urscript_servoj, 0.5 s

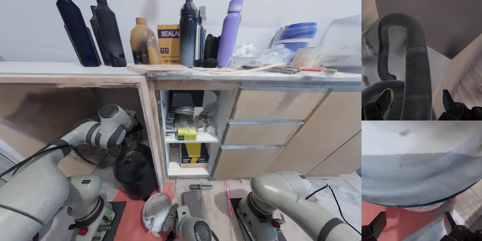R joints 7 -81 116 -136 108 141 -10, -50 32 77, 25 38 -89, 83 -56 0, 88. L joints 6 -70 -40 -159 -25 128 -45, 342 299 483, 59 10 -80, 45 -86 23, 82. Camera -223 -4 949, 84 -3 -54, -3 -100 2
servoj([0.1219, -1.4106, 2.0314, -2.3704, 1.8850, 2.4628, -0.1714]) # right
rq_move(0) # right
servoj([0.1086, -1.2204, -0.7054, -2.7687, -0.4339, 2.2328, -0.7888]) # left
rq_move(18) # left

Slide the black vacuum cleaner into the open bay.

servoj([0.0689, -1.4093, 2.0599, -2.3303, 1.8969, 2.5038, -0.1950]) # right
servoj([0.1190, -1.1891, -0.7294, -2.7894, -0.4497, 2.2905, -0.7848]) # left
rq_move(29) # left
